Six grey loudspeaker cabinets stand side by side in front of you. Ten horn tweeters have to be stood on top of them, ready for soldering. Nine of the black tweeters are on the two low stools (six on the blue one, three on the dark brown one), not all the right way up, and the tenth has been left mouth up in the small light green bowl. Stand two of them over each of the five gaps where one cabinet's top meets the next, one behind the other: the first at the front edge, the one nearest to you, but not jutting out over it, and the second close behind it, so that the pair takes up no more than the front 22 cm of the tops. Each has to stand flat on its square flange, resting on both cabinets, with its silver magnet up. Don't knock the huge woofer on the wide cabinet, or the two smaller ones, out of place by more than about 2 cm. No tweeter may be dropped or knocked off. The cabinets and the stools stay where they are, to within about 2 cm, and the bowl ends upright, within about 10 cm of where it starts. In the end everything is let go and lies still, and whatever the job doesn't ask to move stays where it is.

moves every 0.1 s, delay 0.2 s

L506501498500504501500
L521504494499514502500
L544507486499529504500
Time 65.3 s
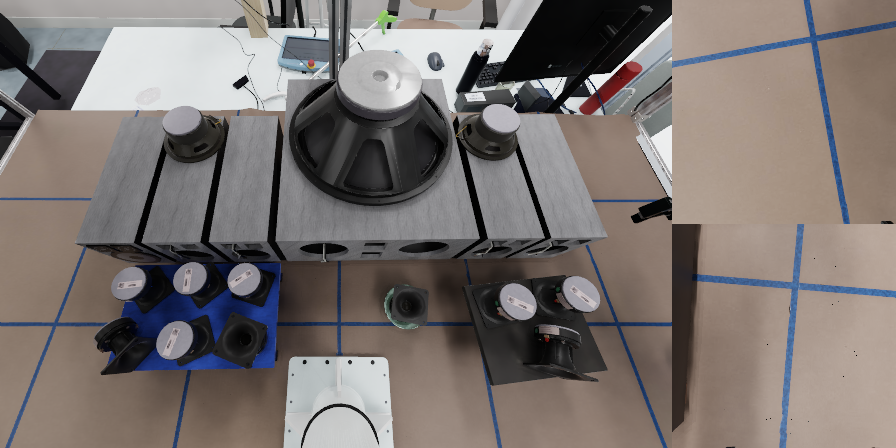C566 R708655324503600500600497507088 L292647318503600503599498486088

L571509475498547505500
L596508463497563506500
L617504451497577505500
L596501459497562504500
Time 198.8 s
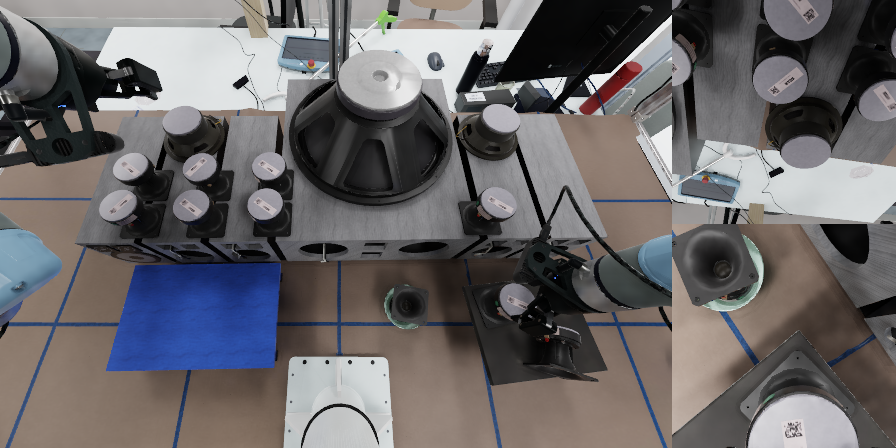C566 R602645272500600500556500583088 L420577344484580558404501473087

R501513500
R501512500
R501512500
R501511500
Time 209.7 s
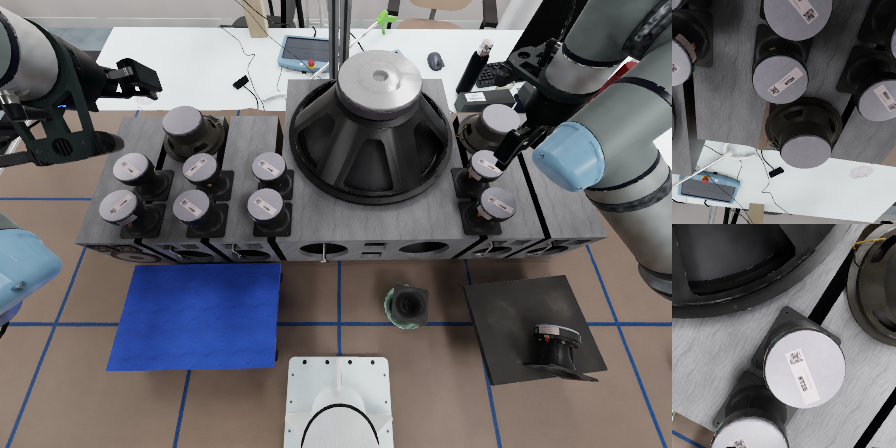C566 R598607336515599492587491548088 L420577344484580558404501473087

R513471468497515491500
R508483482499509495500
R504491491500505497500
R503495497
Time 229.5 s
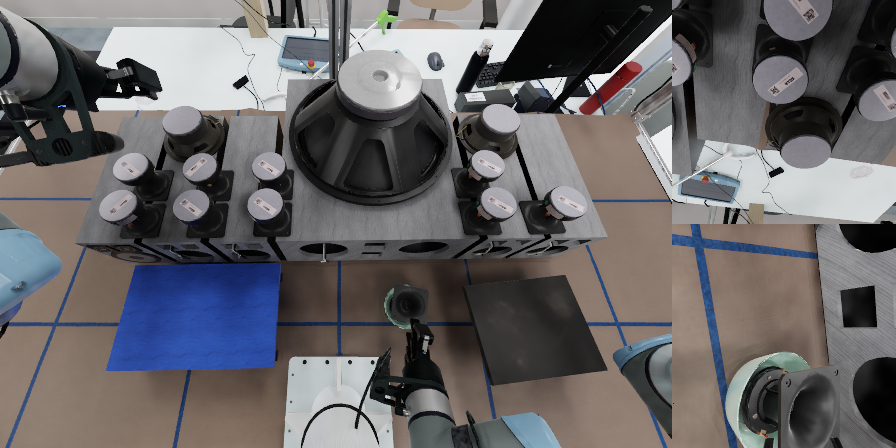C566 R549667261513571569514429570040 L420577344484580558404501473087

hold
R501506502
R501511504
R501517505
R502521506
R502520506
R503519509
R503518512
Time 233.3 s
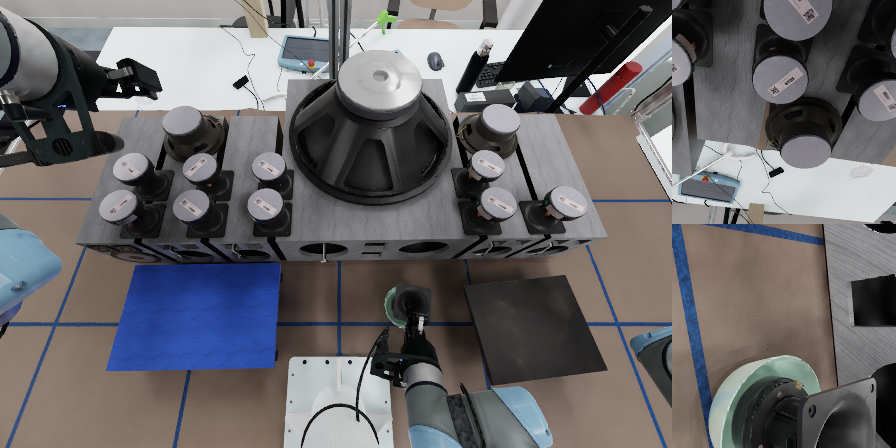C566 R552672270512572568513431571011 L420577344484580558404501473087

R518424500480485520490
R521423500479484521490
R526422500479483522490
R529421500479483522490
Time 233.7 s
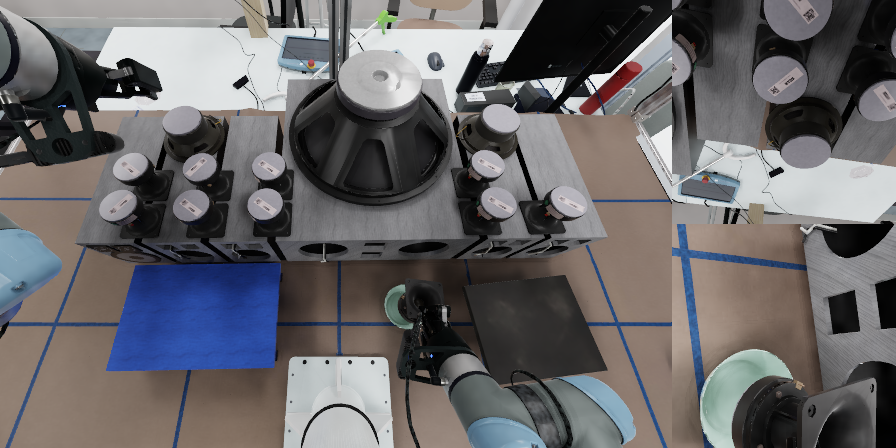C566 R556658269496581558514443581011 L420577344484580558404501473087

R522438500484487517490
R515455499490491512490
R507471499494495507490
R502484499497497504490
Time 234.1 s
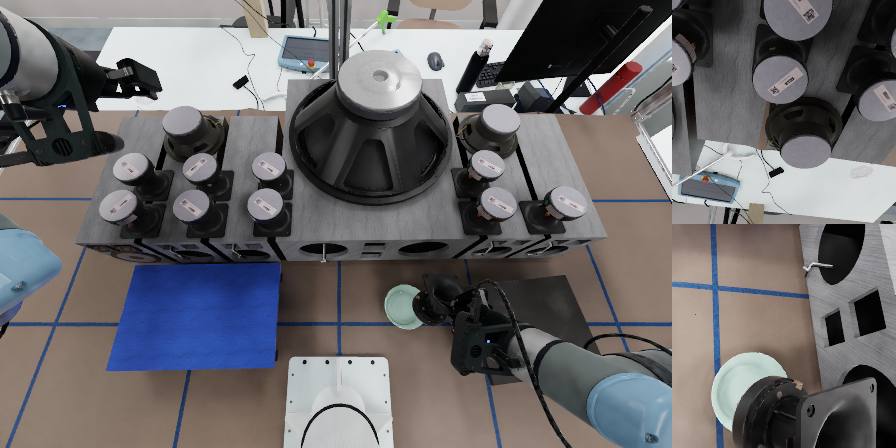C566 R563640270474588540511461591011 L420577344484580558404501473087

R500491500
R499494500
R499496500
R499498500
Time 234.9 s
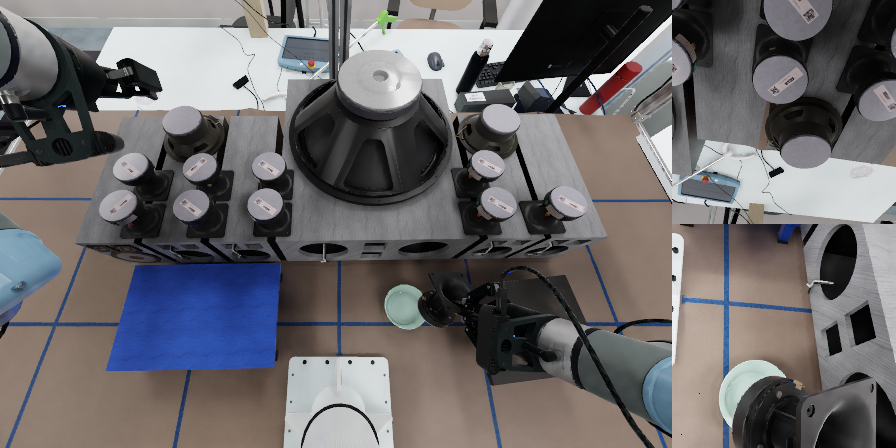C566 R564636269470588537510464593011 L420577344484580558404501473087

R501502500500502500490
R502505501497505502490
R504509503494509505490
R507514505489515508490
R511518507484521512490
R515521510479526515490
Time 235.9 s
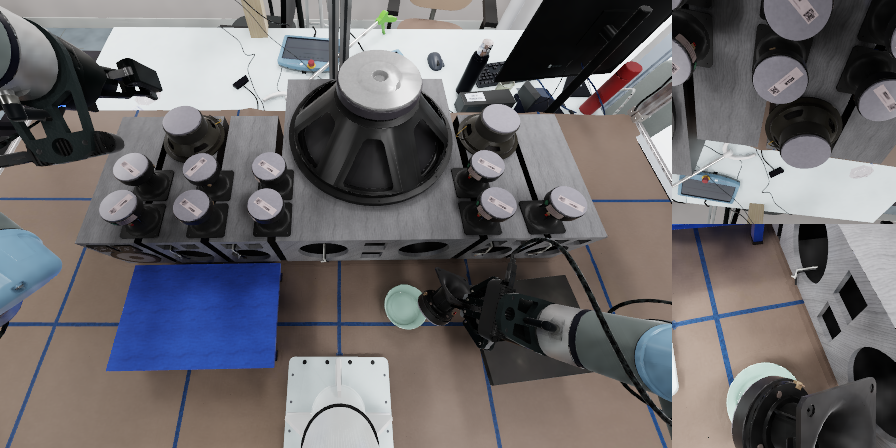C566 R567642272465589528540487591011 L420577344484580558404501473087

R541507514465538523490
R548501511464537522490
R554495507463535521490
R559490502464533519490
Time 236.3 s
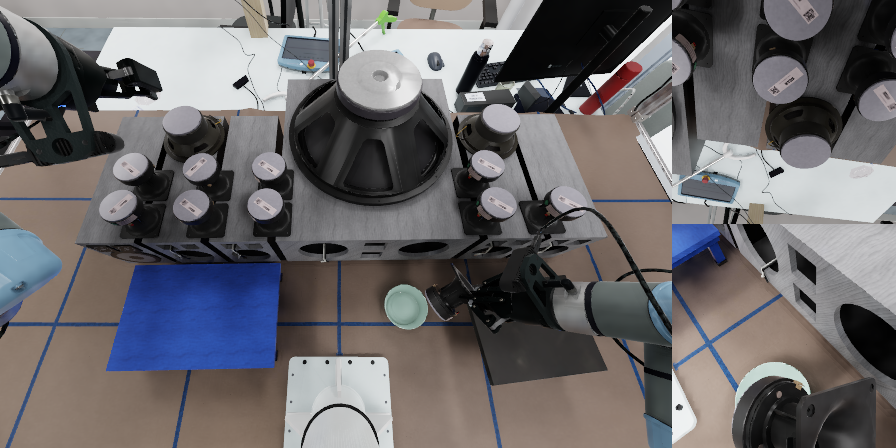C566 R574645275456588518563516576011 L420577344484580558404501473087

R563486497465530517490
R564484492467526515490
R564483487469523513490
R561483484472519510490
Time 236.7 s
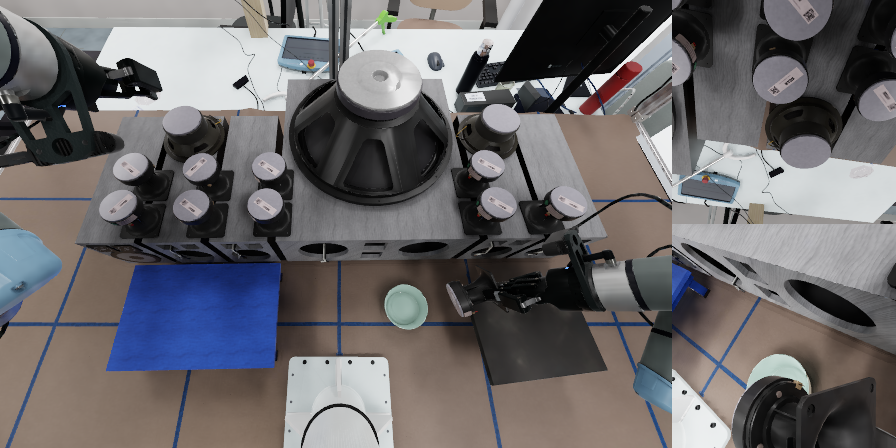C566 R587643277445583507576547546011 L420577344484580558404501473087

R555484482476515508490
R546487483480512506490
R535490486486508504490
R523493490491505502490
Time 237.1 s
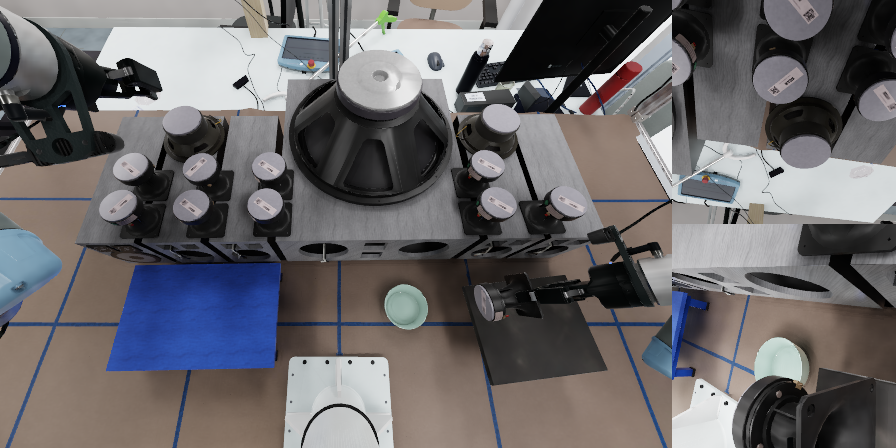C566 R601639273437578498576562519011 L420577344484580558404501473087

R514496494495503501490
R508498496
R505499497
R503500498
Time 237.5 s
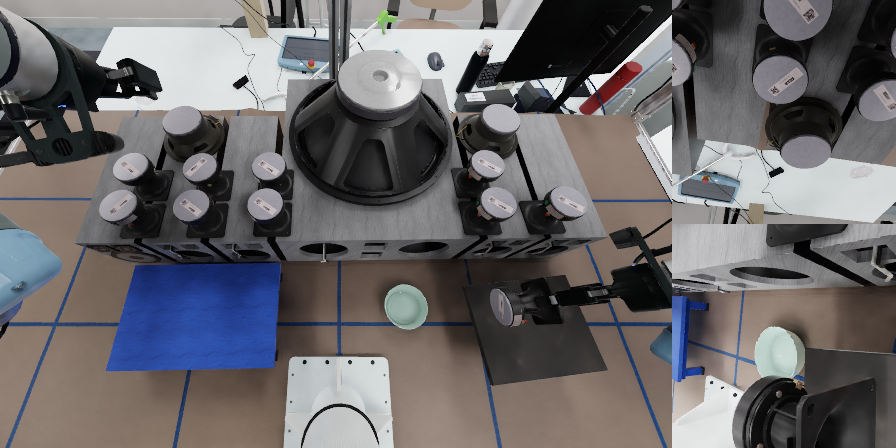C566 R608637271435576494575565509011 L420577344484580558404501473087

R502500498
R502500499
hold
hold
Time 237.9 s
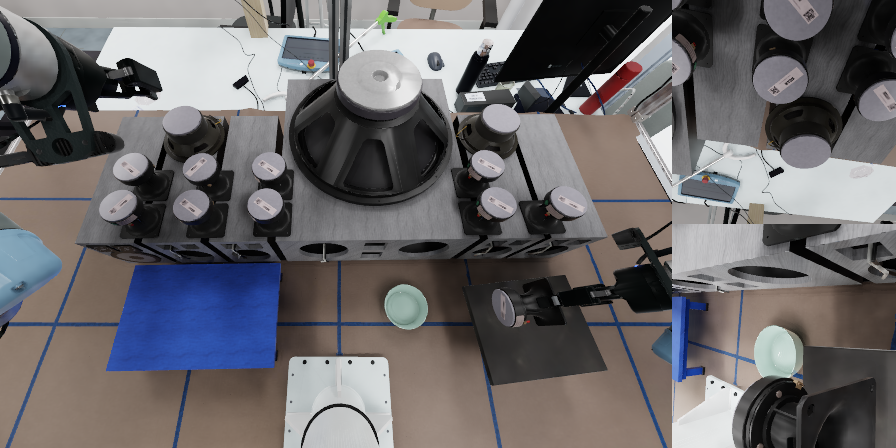C566 R608637271435576494575565508011 L420577344484580558404501473087

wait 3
R499506500
R499512500
R499518500
R499521500
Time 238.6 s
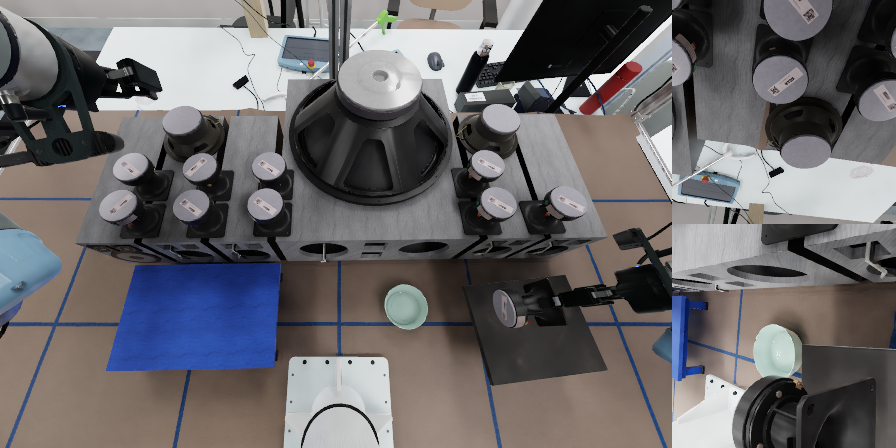C566 R609637270435576494575565508011 L420577344484580558404501473087

R499523500
R499524500501500500490
R499520500
R499517501
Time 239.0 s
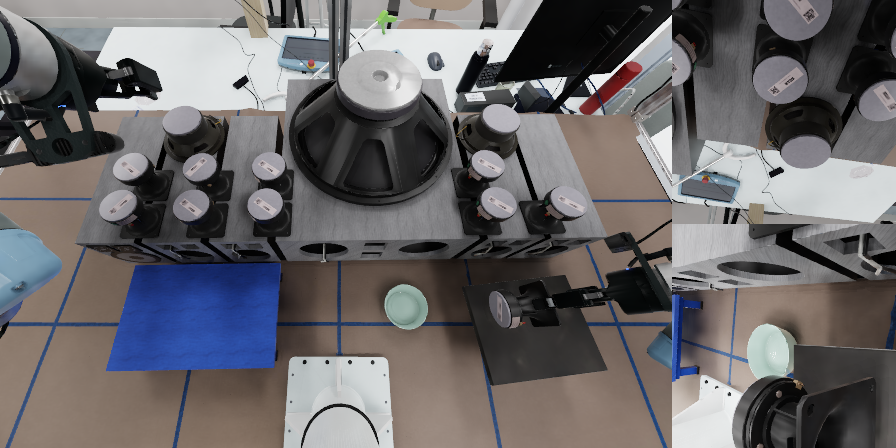C566 R609642270435576494575565508011 L420577344484580558404501473087

R499513501
R499510501
R499508500
R499506500
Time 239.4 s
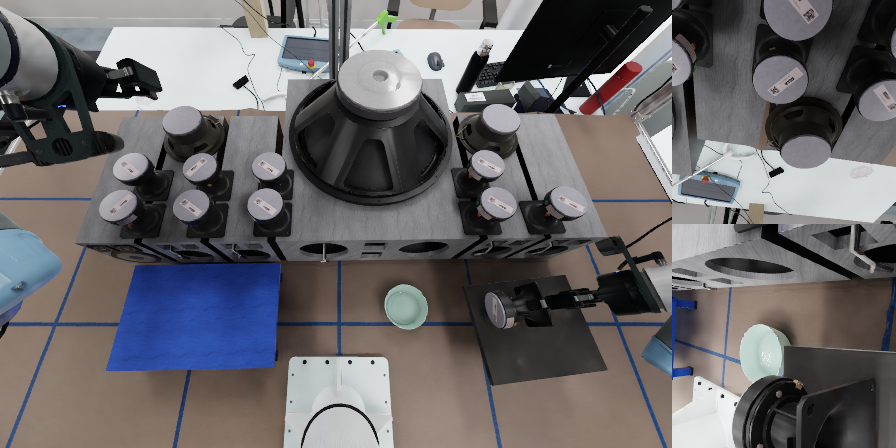C566 R609647270435576494575565509011 L420577344484580558404501473087

R499505500
R499503500500500500529
R499502500500500500529
R499501500500500500529
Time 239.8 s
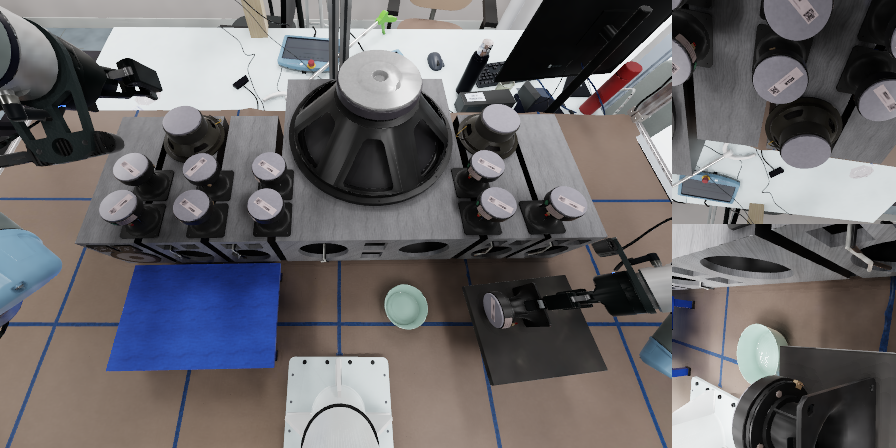C566 R609648270435576494575565509011 L420577344484580558404501473087

R498500501500500500529
R499500501500500500520
R499500501500500500505
hold
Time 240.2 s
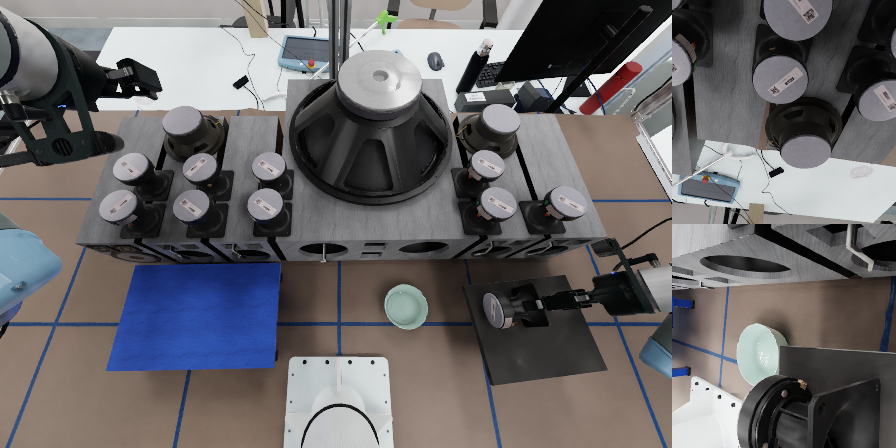C566 R609648270435576494575565509037 L420577344484580558404501473087

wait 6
R515483501
R530466502
R522456501502501492500
R508451499504502484500
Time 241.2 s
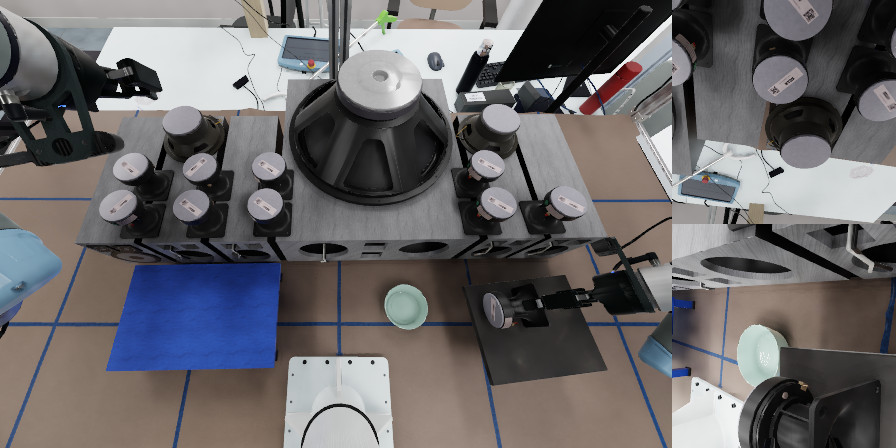C566 R609647271435576494575565509040 L420577344484580558404501473087

R488451496505502477540
R473451493506503472540
R461451491507503469540
R455451489507503468540
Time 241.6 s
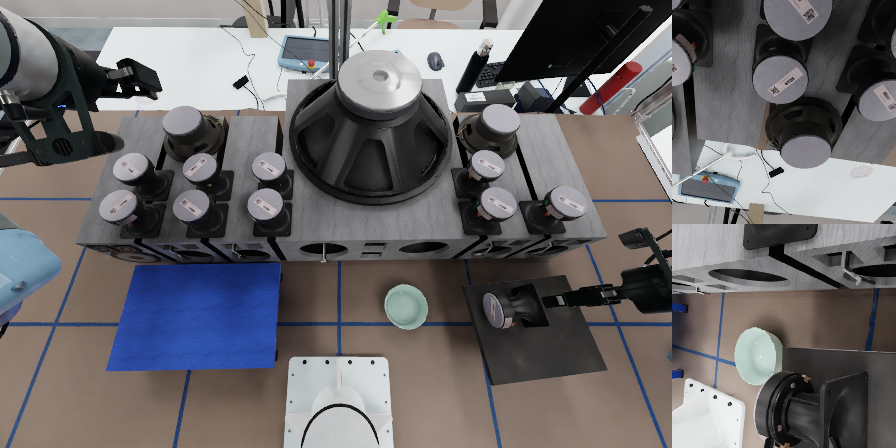C566 R612637271443582497582557509040 L420577344484580558404501473087

R465462490506502475535
R477473492504501482520
R488484494503500490507
R494491497502500495508
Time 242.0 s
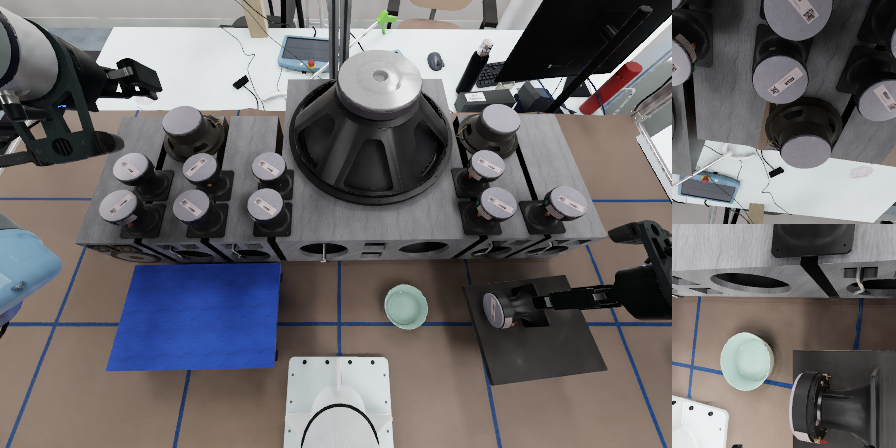C566 R602626269465594503593534509080 L420577344484580558404501473087

R497496498
R498498499
hold
hold
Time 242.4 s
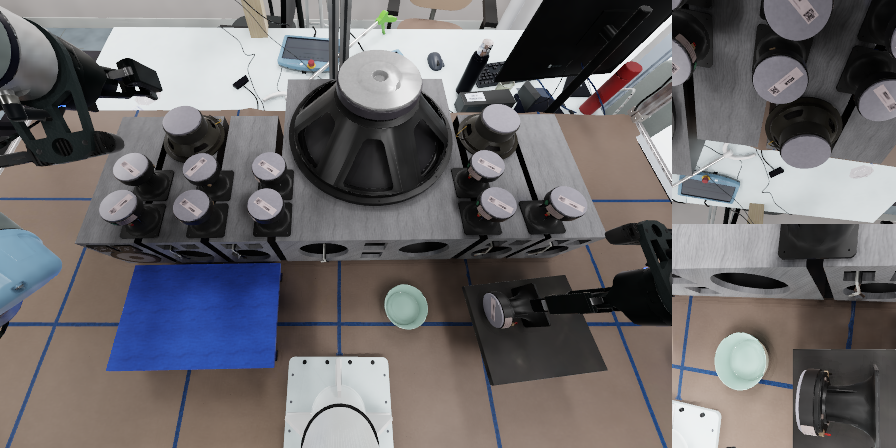C566 R600623268471596505596528509088 L420577344484580558404501473087

hold
hold
hold
R501501501499501500500
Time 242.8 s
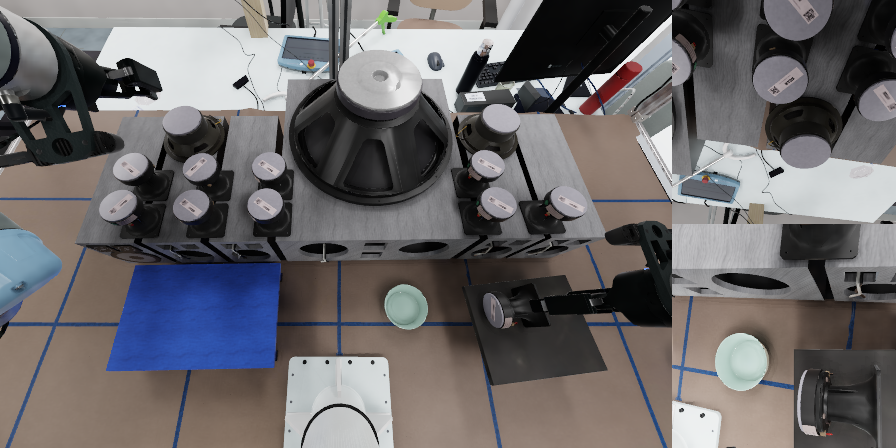C566 R599623268472596505596528509088 L420577344484580558404501473087

R500505502499504498500
R500510503498508495500
R498517504498513492500
R497522505498518489500
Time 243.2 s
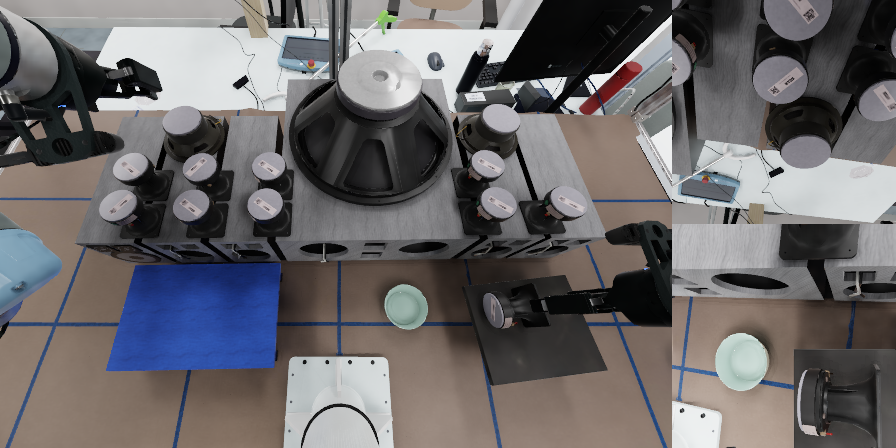C566 R599624268472596505596527507088 L420577344484580558404501473087

R496526504499522486500
R496528503500525484500
R497529502502528482500
R498528500505529481500
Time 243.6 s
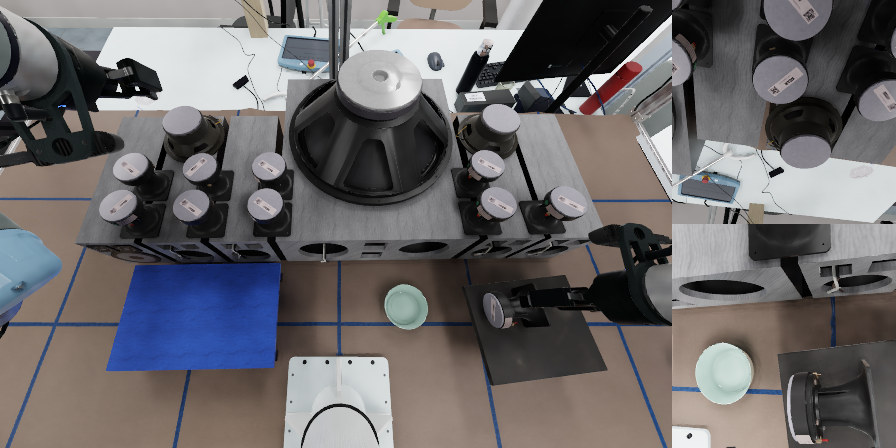C566 R599629270483598506598518492088 L420577344484580558404501473087

R498525499508530481500
R498521498512529481500
R497516497515527483500
R496511496517525485500
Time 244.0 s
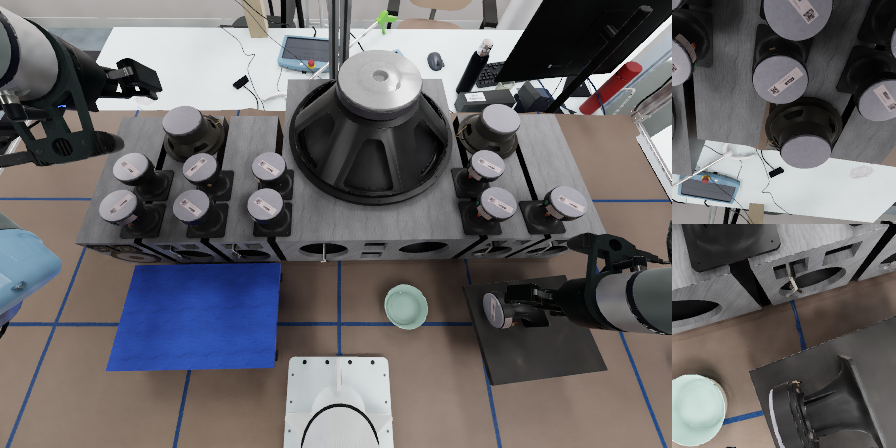C566 R599636270499599511595504470088 L420577344484580558404501473087

R494505496519522487500
R492500496521519490500
R489496497521516493500
R487493497521512495500
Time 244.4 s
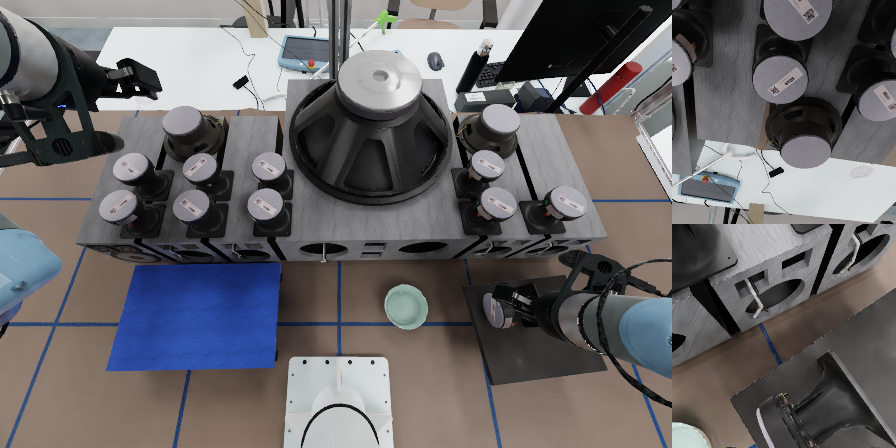C566 R598640269517596522587496450088 L420577344484580558404501473087

R486491498519509498500
R486490498517506499500
R487490498514504501500
R490492499510503501500
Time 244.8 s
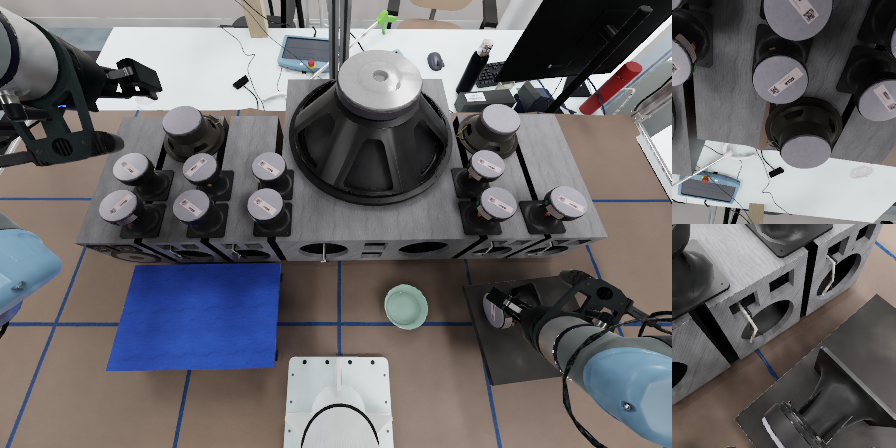C566 R595638268526589537579502439088 L420577344484580558404501473087

R493494499507502501500
R496496499504501501500
R497497500
R498498500
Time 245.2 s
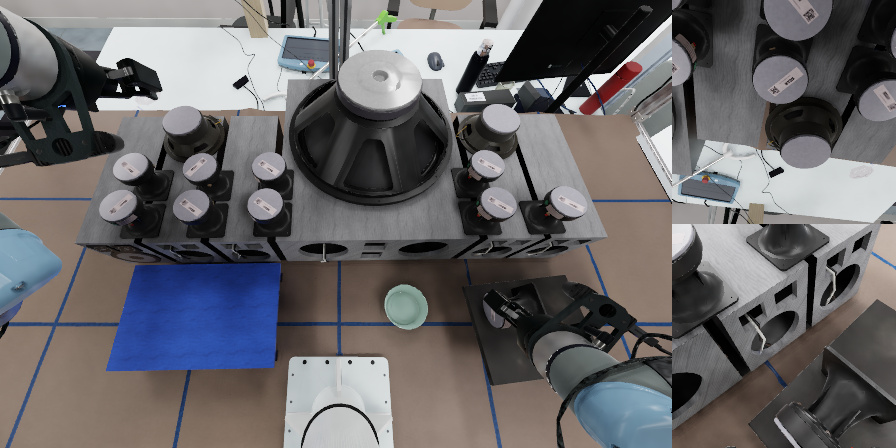C566 R593637268526586543578507438088 L420577344484580558404501473087

R499498500
hold
hold
hold
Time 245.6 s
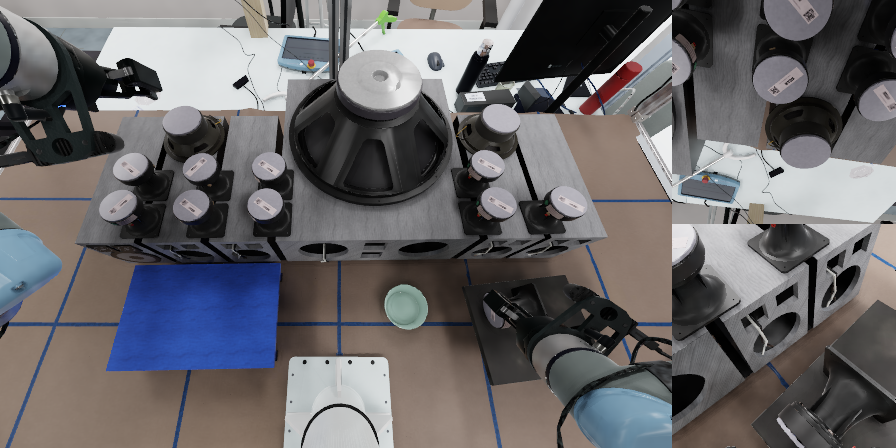C566 R593637268526586544578508438088 L420577344484580558404501473087

R500504500500501499500
R501513498501507497500
R503526497503515494500
R504538495506524490500
R503545495509532487500
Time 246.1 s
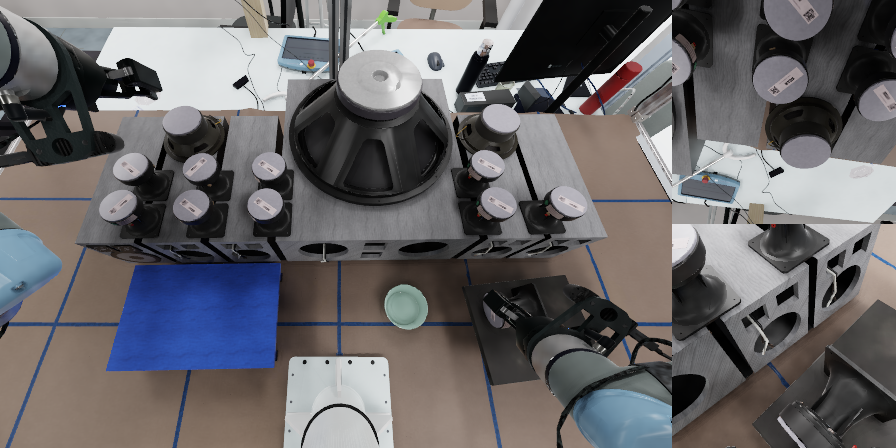C566 R593638268528585544576508436088 L420577344484580558404501473087

R500545495513539484500
R495538496518544482500
R490526497521546481500
R486512498524545481500
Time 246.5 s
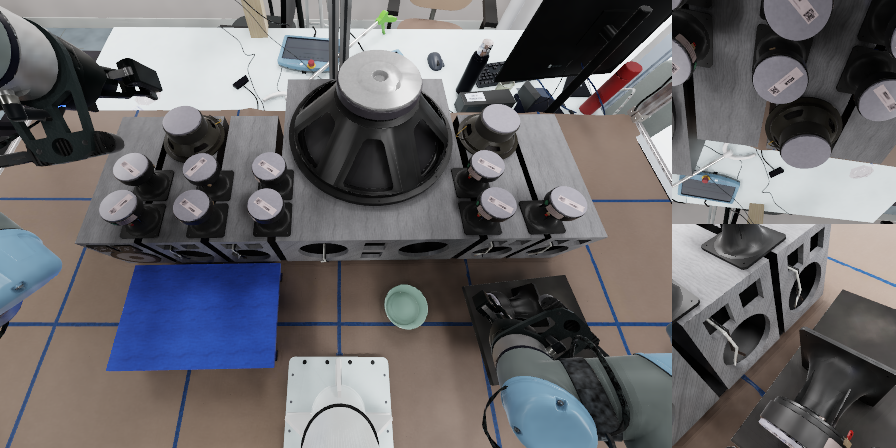C566 R593649266549578540557506418088 L420577344484580558404501473087

R483499499525541481500
R483491500523535483500
R485488500518526487500
R490490500512517491500
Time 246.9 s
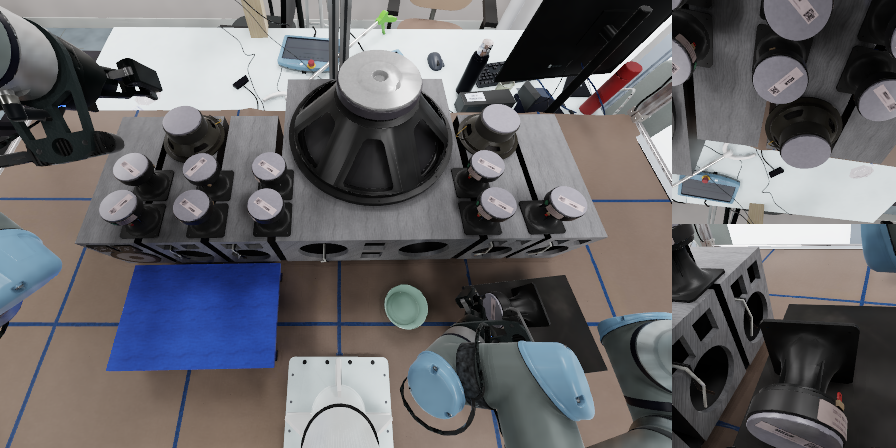C566 R590652266573561531526517405088 L420577344484580558404501473087

R494494500507510495500
R497497500504505497500
R499499500502503499500
hold
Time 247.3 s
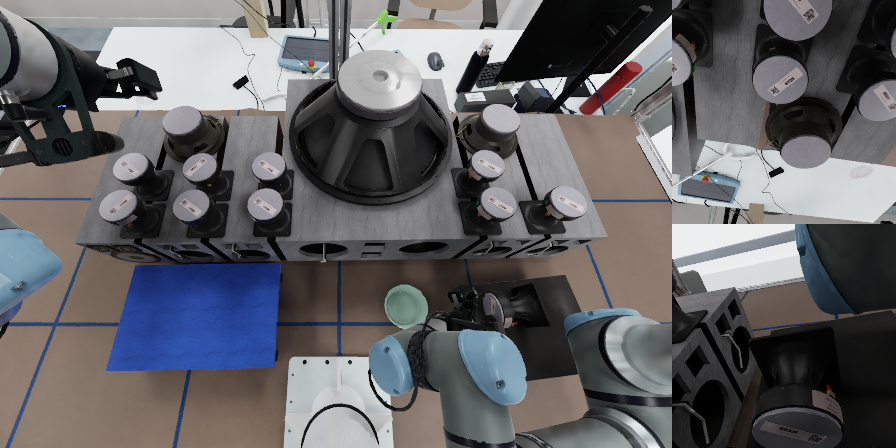C566 R588649266580553526515525404088 L420577344484580558404501473087

hold
hold
hold
hold
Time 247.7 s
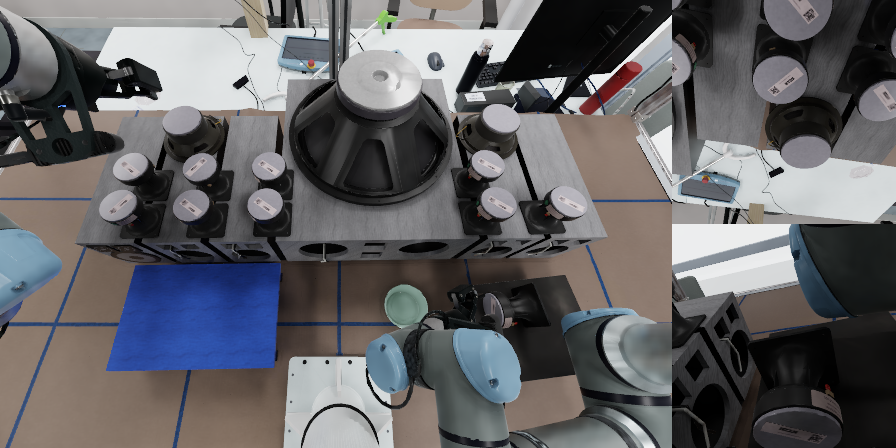C566 R587649266581553525513526404088 L420577344484580558404501473087

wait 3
R505503502
R509506504
R514509506500501500500
R517511507
R519512508
R515510506
